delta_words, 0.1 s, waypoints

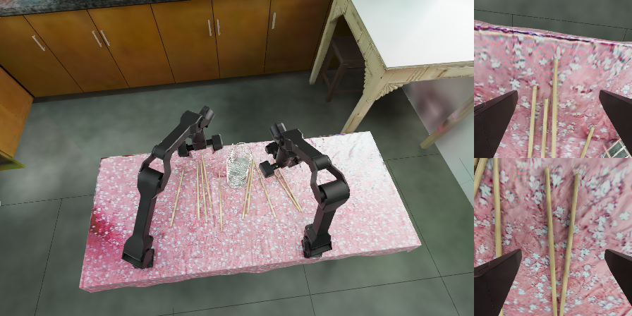R 178 943 449, 1 100 -1, 90 0 43, 86. L -157 944 527, 0 100 -1, 97 0 23, 86. Camera 989, 0 88 47, 100 1 0

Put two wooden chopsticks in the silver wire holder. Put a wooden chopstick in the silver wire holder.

R left 1 down 5 away 1 tipaway 0 close 37 L left 2 down 5 away 2 tipaway 0 close 65
